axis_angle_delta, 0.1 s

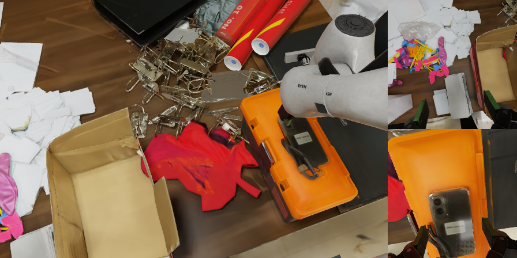R 410 -431 237, 0 0 -100, -6 -100 0, 87. L 353 354 492, 48 -1 -88, 1 -100 2, 88. Camera 73 -13 1049, 44 -15 -89, -33 -94 0

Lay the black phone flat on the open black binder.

right position: 0.1 0.2 -0.7
